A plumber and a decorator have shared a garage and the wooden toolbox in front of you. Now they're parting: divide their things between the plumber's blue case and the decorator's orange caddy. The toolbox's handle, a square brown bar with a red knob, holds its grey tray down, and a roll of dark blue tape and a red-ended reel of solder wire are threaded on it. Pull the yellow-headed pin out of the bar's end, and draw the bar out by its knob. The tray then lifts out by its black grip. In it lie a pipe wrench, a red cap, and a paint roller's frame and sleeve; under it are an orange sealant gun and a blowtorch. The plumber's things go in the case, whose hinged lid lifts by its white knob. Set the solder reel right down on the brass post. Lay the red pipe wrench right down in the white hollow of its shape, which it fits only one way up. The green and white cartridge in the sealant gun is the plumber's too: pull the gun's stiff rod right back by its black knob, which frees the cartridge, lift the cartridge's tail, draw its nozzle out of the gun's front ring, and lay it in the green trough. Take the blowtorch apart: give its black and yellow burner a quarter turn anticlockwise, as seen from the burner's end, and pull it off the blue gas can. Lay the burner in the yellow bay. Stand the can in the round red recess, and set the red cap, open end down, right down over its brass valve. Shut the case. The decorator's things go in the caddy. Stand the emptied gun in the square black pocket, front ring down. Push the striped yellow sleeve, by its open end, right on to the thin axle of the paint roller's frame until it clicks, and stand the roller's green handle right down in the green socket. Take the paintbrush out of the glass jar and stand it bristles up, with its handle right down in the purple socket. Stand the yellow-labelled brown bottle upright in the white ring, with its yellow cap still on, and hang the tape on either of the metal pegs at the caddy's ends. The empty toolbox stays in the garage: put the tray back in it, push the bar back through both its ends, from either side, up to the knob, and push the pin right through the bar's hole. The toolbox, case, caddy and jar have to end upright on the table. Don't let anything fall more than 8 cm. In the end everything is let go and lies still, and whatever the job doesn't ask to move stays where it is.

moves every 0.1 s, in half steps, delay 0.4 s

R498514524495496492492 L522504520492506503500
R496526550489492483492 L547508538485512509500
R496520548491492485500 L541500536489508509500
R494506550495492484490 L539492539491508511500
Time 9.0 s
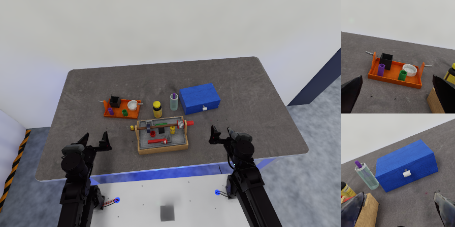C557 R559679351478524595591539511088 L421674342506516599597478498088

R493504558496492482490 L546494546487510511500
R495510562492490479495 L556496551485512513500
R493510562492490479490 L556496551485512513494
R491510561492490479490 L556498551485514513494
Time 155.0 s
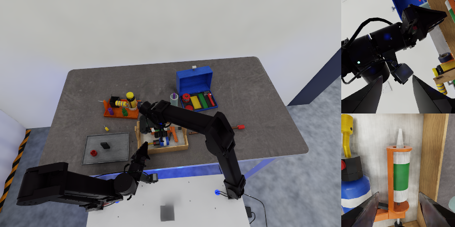C557 R489703363497597526488474596051 L475675330524498597460591512038

hold
hold
hold
R500520506
R497538510
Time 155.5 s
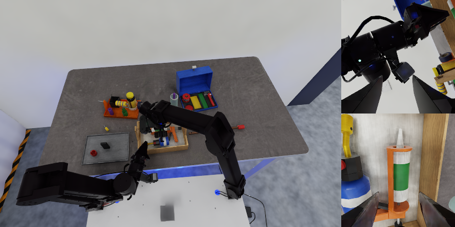C557 R489703363497597526488474596051 L475675330523497597461591512038

R497538510
R495528510
R493522509
R495522510
R495520508
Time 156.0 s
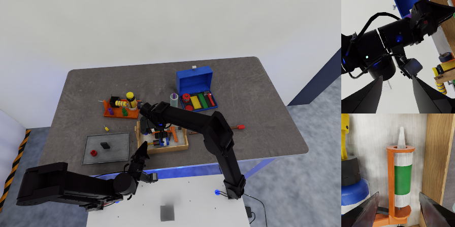C557 R489708364498597525489475596051 L474675330523497597461591512038

R496516506
R496510504
R496510502
R496512504
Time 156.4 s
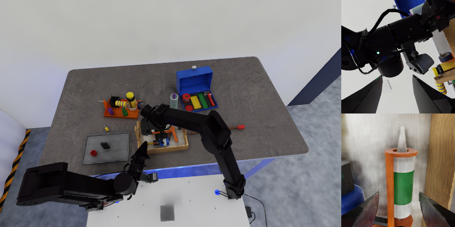C557 R489713365498597526489474596051 L474675330523497597461591512038

R496516504
R498510504
R498502502498498502460
R496500500498498502460
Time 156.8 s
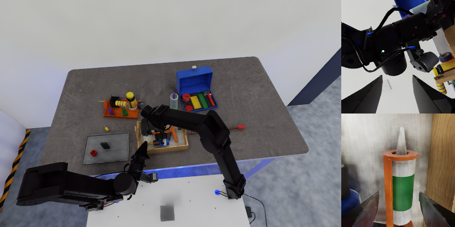C557 R489715366498597526489474596051 L474675330523497597461591512038

R496500498498500502464
R496500498498500502467
R496500498498500502467
R496500498498500502467
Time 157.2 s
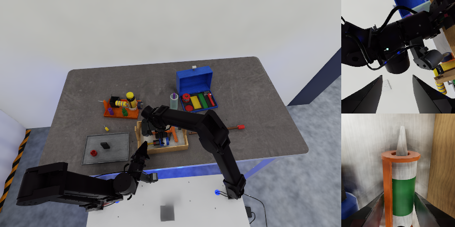C557 R489717366498597526488474596036 L474675330523497597461591512038

R496500498
R496500498
R496500498
R496500498
R492478497
R488456497
R492432501
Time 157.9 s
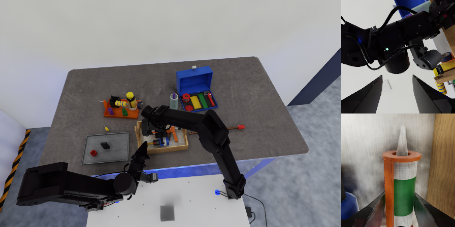C557 R489717366498597525488474596034 L474675330523497597461591512038

R496420502
R502424502
R502422500
R504420500
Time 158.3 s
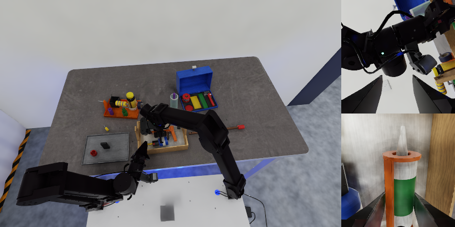C557 R487713366497597523488477597034 L474675330523497597461591512038

R504424502
R506428502502510500490
R506430500500520504490
R506448502497532510490
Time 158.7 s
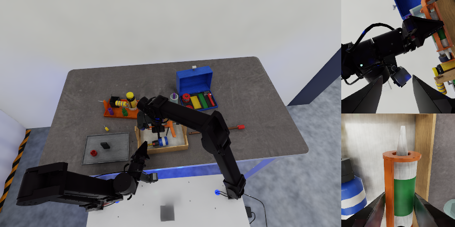C557 R486701366496597523488477597034 L474675330523497597461591512038

R505468506493538511490
R505478514491540515490
R503476516493540517490
R499472518493540517490
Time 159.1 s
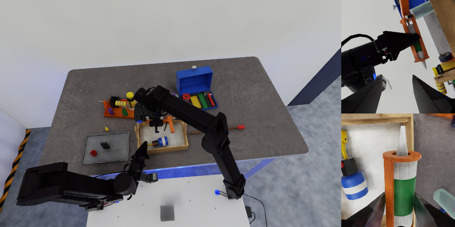C557 R484686366494597523497477597034 L474675330523497597461591512038

R496470520493538517490
R499474518491538517490
R499472518491538517490
R497472516490538519490
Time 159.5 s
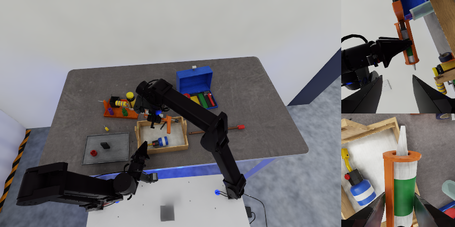C557 R484682367488598518522485596034 L474675330523497597461591512038

R497474514489538517490
R499474510489540517490 L526494504
R501478506491540515490 L551488510
R504482500493536513490 L554492527
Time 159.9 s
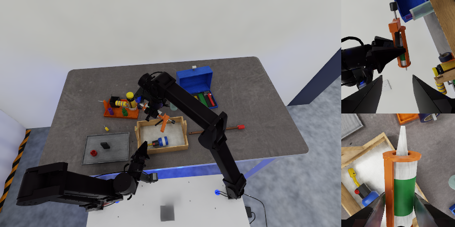C557 R482677370480597514545497589034 L474675330523497597461591512038

R504482498497530510490 L539502537
R504484498501524508490 L529508539
R506488500501518506490 L526506530
R504488502504512504490 L518504522
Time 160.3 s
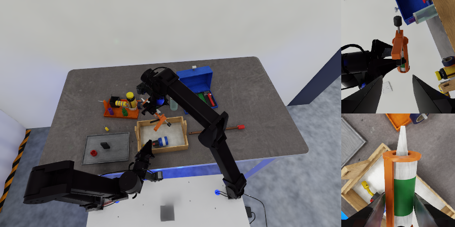C557 R481674370473596510565510576034 L480673332522497597462592512038

R504490498504514502490 L511500509
R507494493504516500490 L504500502
R509492491506516500490
R508492495508514501490
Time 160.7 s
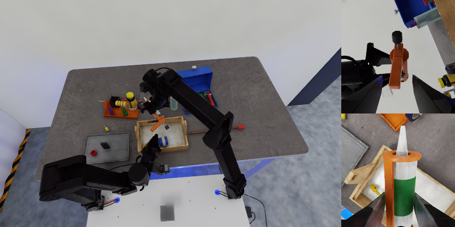C557 R482673368469595511574516566034 L485674339522498598461591511038

R508492499508514501490
R508492499508514501490
R508492499506514500490
R508492503508508501490
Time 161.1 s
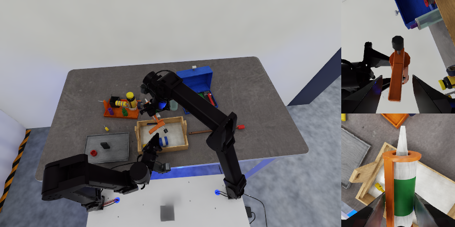C557 R482673365469594511578519559034 L486674339522497597461592511038

R505492508508504501490
R505492510508502499490
R505492510508502499490
R505492510508502499490
